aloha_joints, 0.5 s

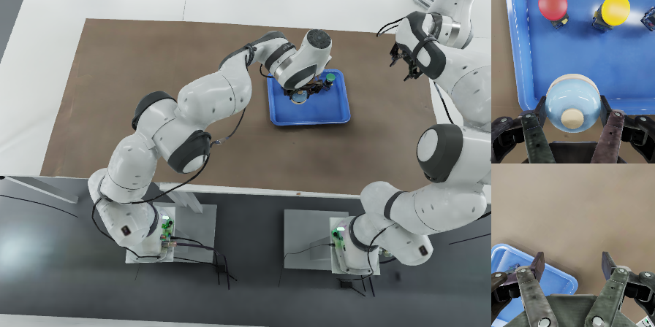R joints -61 3 50 -112 -3 113 46, 558 -504 206, 0 0 -100, -80 -60 0, 71. L joints -58 33 4 -78 2 116 -57, 481 -150 128, 9 -2 -100, 10 -99 3, 63. Camera -152 28 1127, 33 1 -94, 6 -100 1
[-1.009, 0.567, 0.064, -1.366, 0.031, 2.023, -1.001, 0.71, -1.058, 0.046, 0.880, -1.948, -0.055, 1.979, 0.802, 0.80]

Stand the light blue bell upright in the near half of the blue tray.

[-1.008, 0.947, 0.030, -0.944, -0.009, 1.914, -1.025, 0.27, -1.058, 0.046, 0.880, -1.948, -0.055, 1.979, 0.802, 0.80]
